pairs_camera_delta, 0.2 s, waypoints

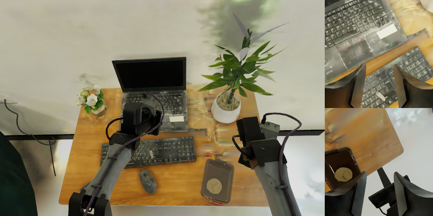R 325 192 793, 48 18 86, 81 30 -51, 46. L -29 53 952, 46 -35 82, 87 34 -35, 47. Camera 1019, -8 -51 -86

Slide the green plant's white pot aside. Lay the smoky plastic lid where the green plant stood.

R: position x=+5 y=+7 z=+2 rotation rx=+4.2 ry=+6.5 rz=+2.3 grip=-7 | L: position x=+34 y=-19 z=+14 rotation rx=+6.3 ry=+5.6 rz=+1.3 grip=-7
